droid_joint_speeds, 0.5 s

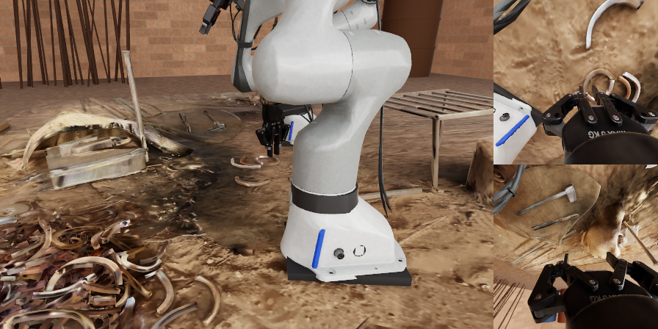R joints -3 -64 -6 -160 -2 127 -7, 354 -431 406, 50 1 -86, -2 100 0, 88. L joints -69 23 -11 -131 7 155 -37, 79 -141 28, -2 -2 -100, 74 67 -2, 26. Camera 98 936 383, 6 -94 -35, -100 -6 0

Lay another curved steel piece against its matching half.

[0.00, 0.00, 0.00, 0.00, 0.00, 0.00, 0.00, 0.00, -0.19, -0.15, 0.30, -0.03, -0.21, -0.09, -1.29, 0.64]
